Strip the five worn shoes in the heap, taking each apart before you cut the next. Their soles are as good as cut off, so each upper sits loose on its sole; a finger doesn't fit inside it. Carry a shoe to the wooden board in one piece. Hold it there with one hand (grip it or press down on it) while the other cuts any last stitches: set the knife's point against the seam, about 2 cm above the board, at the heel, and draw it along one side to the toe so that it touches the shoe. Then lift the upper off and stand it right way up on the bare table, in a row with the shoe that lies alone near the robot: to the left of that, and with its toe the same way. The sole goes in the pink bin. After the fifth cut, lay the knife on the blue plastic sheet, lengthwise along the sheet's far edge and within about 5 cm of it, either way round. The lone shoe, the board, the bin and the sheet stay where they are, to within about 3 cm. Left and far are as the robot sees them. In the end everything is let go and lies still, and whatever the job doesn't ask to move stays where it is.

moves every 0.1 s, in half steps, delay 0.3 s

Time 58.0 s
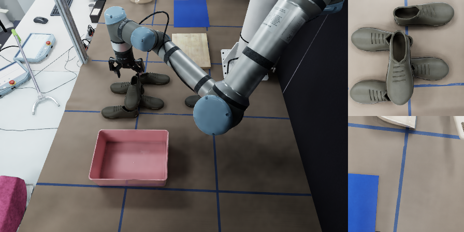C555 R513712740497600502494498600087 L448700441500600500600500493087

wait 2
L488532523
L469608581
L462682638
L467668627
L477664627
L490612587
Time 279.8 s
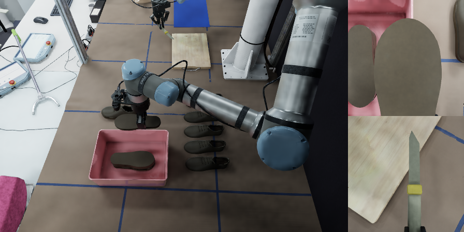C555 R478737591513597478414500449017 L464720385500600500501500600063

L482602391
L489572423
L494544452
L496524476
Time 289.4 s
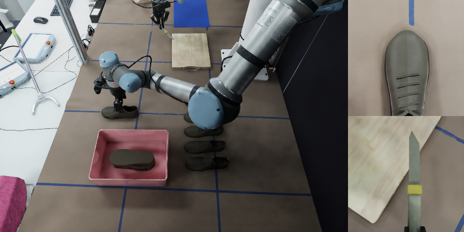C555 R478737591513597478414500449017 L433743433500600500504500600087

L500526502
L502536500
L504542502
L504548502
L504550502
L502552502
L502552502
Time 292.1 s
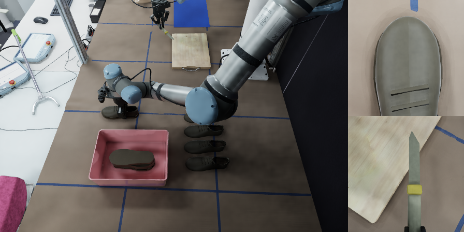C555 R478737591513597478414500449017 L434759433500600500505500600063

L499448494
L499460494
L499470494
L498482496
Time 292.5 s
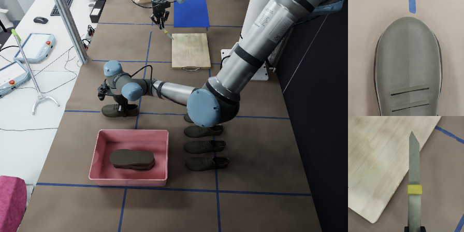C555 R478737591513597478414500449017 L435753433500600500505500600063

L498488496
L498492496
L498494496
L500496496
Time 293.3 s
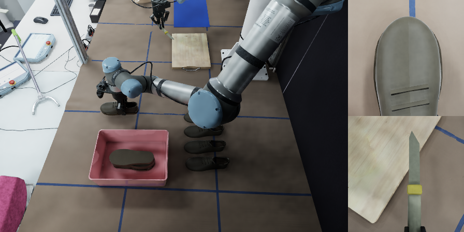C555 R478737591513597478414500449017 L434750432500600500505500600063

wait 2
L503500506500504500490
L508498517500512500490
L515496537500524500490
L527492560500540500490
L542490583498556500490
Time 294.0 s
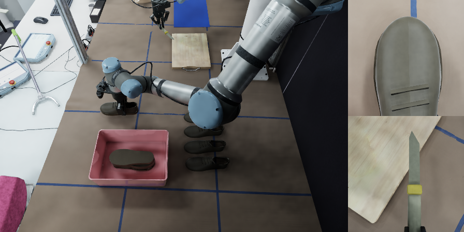C555 R478737591513597478414500449017 L434750432500600500505500600063

L554484604498570500490
L567480622498584500490
L578474636498594500490
L589470645500604500490
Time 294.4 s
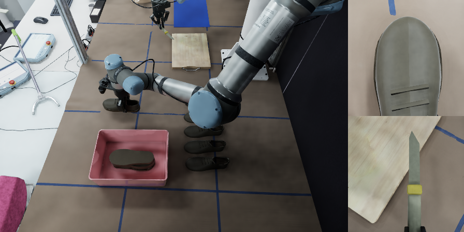C555 R478737591513597478414500449017 L438749439500600500522500597063

L598466648500610500490
L606462647500614498490
L609458643500614498490
L613456636500612498490
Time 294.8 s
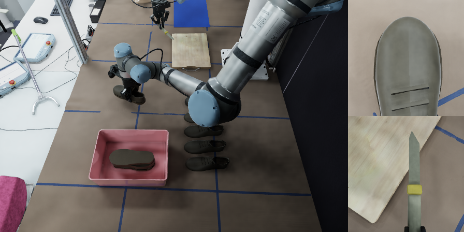C555 R478737591513597478414500449017 L447746455500600499558501581063

L610456627502606500490
L607456615502600500490
L597458600502590500490
L588462584502578500490
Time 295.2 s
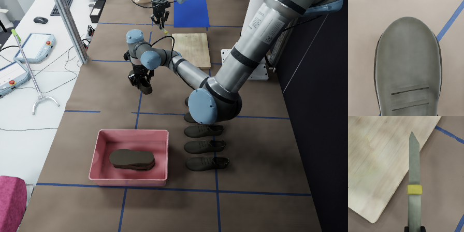C555 R478737591513597478414500449017 L460741471501600499589500546063

L572468568502564500490
L555476549500548500490
L535484533500532500490
L522490522500518500490
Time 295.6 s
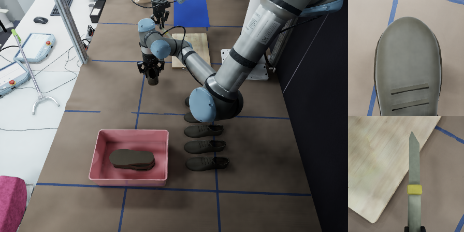C555 R478737591513597478414500449017 L471736482501600500599500512063

L511496513500510500490
L507498509
L505498508
L505498506
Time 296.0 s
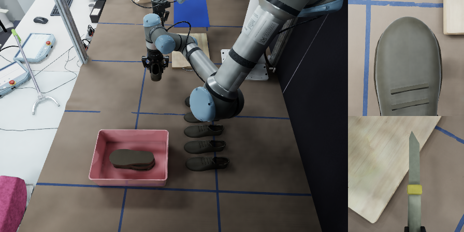C555 R478737591513597478414500449017 L475734485501600500600499499063

L503498506
L502500504
hold
hold
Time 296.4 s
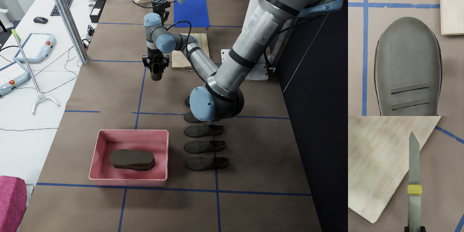C555 R478737591513597478414500449017 L475734486501600500600499498063

L500502502500502500490
L505506512500510500490
L514514527500524500490
L524522548500538500490
L536532567498554500490
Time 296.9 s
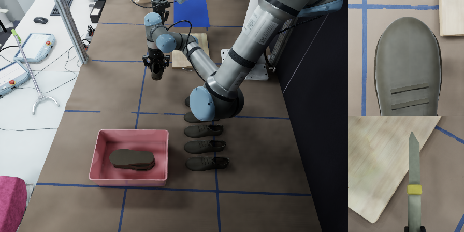C555 R478737591513597478414500449017 L476734487501600500600499497063

L550540586498570500490
L561544601498582500490
L573548614498594500490
L584550625498602498490
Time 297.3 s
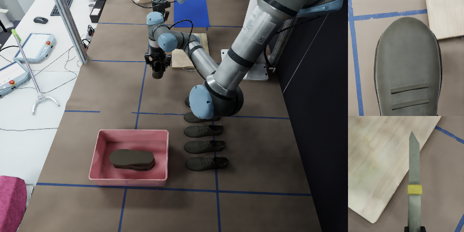C555 R478737591513597478414500449017 L479737493500600500598500480063

L592552632500608498490
L601550636500612498490
L607548637500612498490
L609544635500610500490
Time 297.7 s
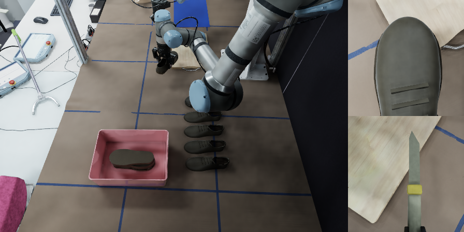C555 R478737591513597478414500449017 L488742507500600499582499443063

L610540629500606500490
L605534619502600500490
L600530605502590500490
L588524590502578500490
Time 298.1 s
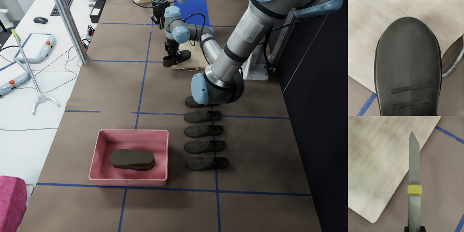C555 R478737591513597478414500449017 L501748524500600499548499412063

L573518574500562500490
L553514553500546500490
L533510533500530500490
L520506518500516500490
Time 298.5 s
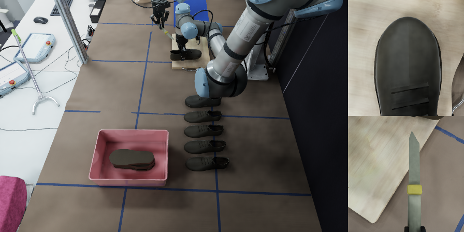C555 R478737591513597478414500449017 L512751536500600500513500401063

L509504507500508500490
L504504504
hold
hold
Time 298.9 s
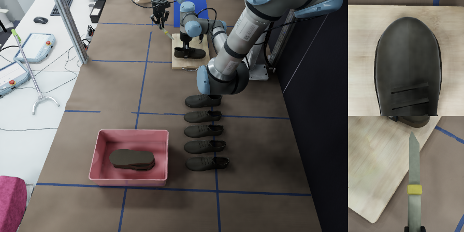C555 R478737591513597478414500449017 L516752540500600500501500400063

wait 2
L500508498
L500514498
L500516500
L500516498
L500512498
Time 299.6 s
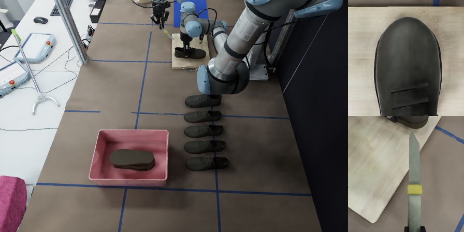C555 R478737591513597478414500449017 L517752541500600500501500400063

L500508498
L500504498500500500514
L500502498500500500512
L498496498500500500512
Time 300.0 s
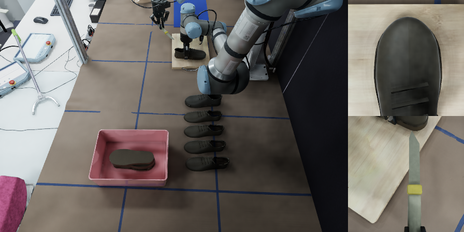C555 R478737591513597478414500449017 L517754541500600500501500400063

L498492498500500500512
L496484498499500490512
L496474498500500480500
L492468499499500470500
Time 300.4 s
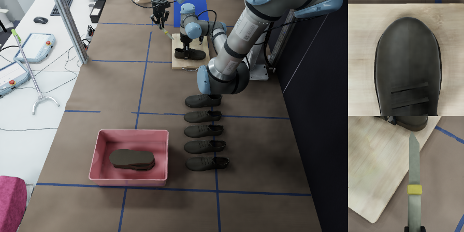C555 R478737591513597478414500449017 L517754541500600500501500400076

L492464501501500464500
L490462501500500460500
L490460501500500460500
L492468501499500468500
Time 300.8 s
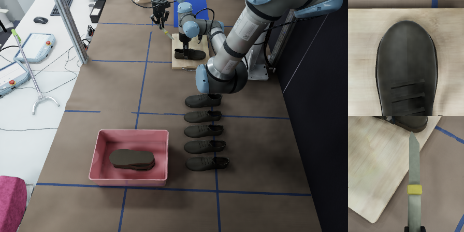C555 R478737591513597478414500449017 L516752540508600500500500400074

L494478501500500478500
L494486501501500488500
L496492500
L496496500500500498460
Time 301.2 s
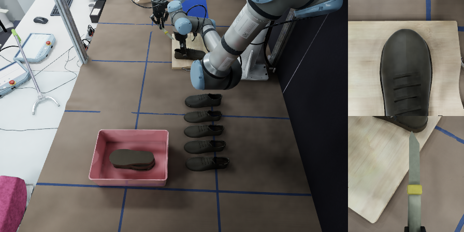C555 R478737591513597478414500449017 L516748540524597500500499400074

L496496500500500498460
L496498500500500500460
hold
L498498500500500500460
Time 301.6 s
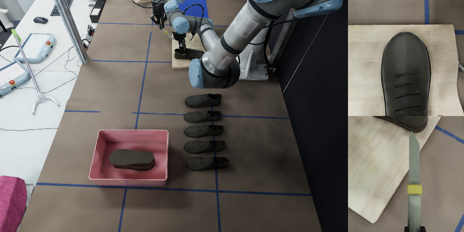C555 R478737591513597478414500449017 L516748540526597500500500400074

L500500500500500500460
L500500500500500500460
L500500500500500500460
L502500500500500500460
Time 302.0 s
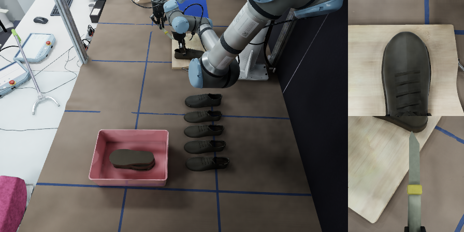C555 R478737591513597478414500449017 L515747540526596500500500400047

R504502500500502500490
R510506499502506500490
R522514498504514500490
R536522499506520499490
R550530498508530499490
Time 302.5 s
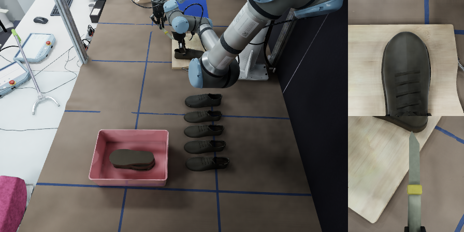C555 R478737591513597478414500449017 L515747540526596500500500400047

R564536498508538501490
R576540499508546501490
R586542498508552503490
R594540498508558503490
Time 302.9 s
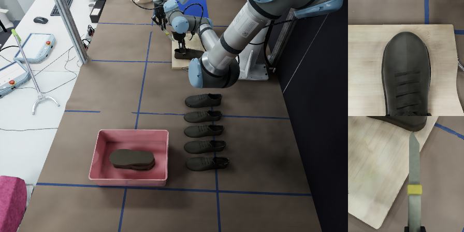C555 R483740591511597479409501458017 L515747541526596500500500400047

R600538497506562503490
R604532497504566504490
R604524497500568504490
R602516495499570506490
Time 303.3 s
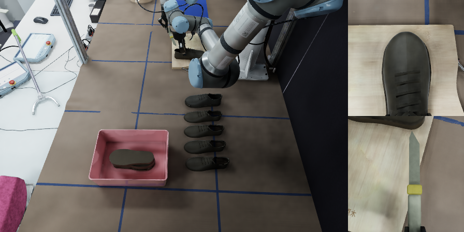C555 R493745591506598481402502479017 L515747541526596500500500400047

R600508495496570504490
R594502494494568505490
R588496494492564505490
R580492495490560503490
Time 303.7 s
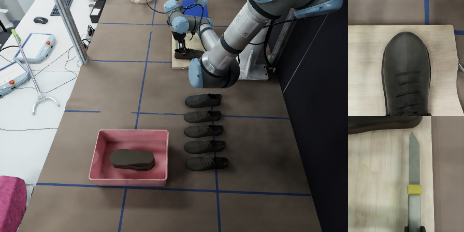C555 R505748590498598481400500508017 L515747540526596500500500400047

R572488494490554503490
R560486495490546501490
R548486496490538501490
R536488497492528501490
